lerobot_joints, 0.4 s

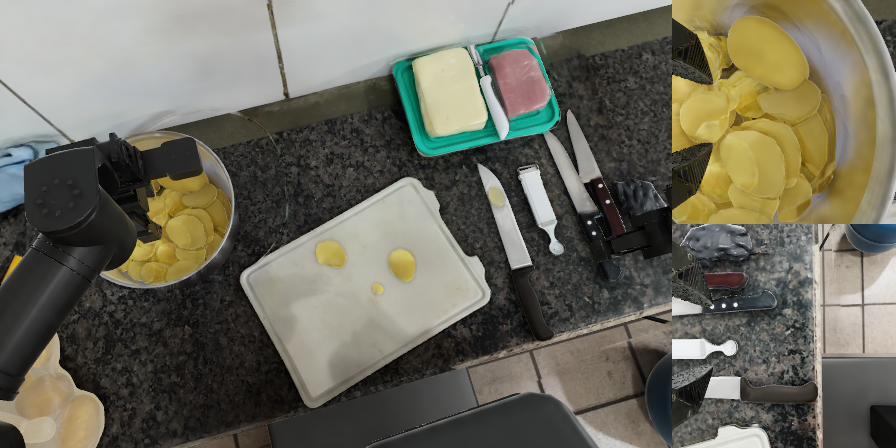R joints -50 -101 60 -125 33 -59 55, 235 -384 161, 0 0 -100, 0 100 0, 56. L joints -66 51 -78 -94 -10 43 -77, 492 295 72, 0 0 -100, -100 -1 0, 55. Camera 205 54 958, 21 -5 -98, -25 -97 0
{"right_j1.pos": -49.6, "right_j2.pos": -101.3, "right_j3.pos": 60.1, "right_j4.pos": -125.0, "right_j5.pos": 32.5, "right_j6.pos": -58.9, "right_j7.pos": 54.6, "right_grip.pos": 59, "left_j1.pos": -65.6, "left_j2.pos": 51.1, "left_j3.pos": -77.8, "left_j4.pos": -93.7, "left_j5.pos": -10.4, "left_j6.pos": 42.7, "left_j7.pos": -77.3, "left_grip.pos": 58}

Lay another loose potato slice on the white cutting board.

{"right_j1.pos": -49.6, "right_j2.pos": -101.3, "right_j3.pos": 60.1, "right_j4.pos": -125.0, "right_j5.pos": 32.5, "right_j6.pos": -58.9, "right_j7.pos": 54.6, "right_grip.pos": 59, "left_j1.pos": -67.1, "left_j2.pos": 51.7, "left_j3.pos": -77.6, "left_j4.pos": -94.7, "left_j5.pos": -10.5, "left_j6.pos": 43.0, "left_j7.pos": -78.7, "left_grip.pos": 49}
